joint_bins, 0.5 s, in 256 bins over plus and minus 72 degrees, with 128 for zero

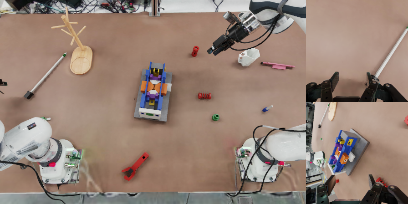R joints 11 0 -1 -126 47 109 -40, 450 -273 273, -25 64 -72, 36 -63 -69, 70. L joints 37 8 14 -138 -47 143 75, 356 877 114, 37 -18 -91, 20 -94 27, 61. Camera -86 22 1039, 34 0 -94, -1 -100 0

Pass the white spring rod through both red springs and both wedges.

128 128 128 128 128 128 128 211 129 113 129 109 124 132 189 184
